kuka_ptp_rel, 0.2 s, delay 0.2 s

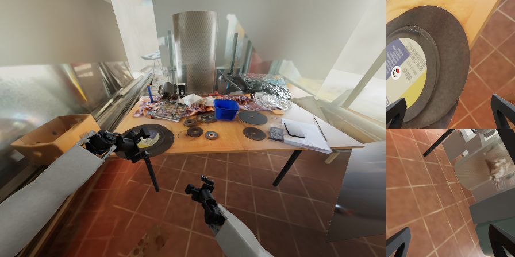R joints -1 -18 41 105 34 -36 1, 542 32 -123, 90 27 -35, 44 -51 74, 83. L joints 17 59 -13 -115 6 51 48, 595 311 102, 61 -28 -74, -74 -54 -40, 89. Torso joints -520. Base. Camera 154 58 532, 81 1 -58, 0 -100 -1

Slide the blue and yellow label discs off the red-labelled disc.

R: PTP_REL {A1 -1.57, A2 0.45, A3 4.28, A4 0.00, A5 3.51, A6 -0.12, A7 0.00}
R: GRIP(73.6)
L: PTP_REL {A1 6.00, A2 0.57, A3 -5.48, A4 2.83, A5 -2.65, A6 0.34, A7 4.80}
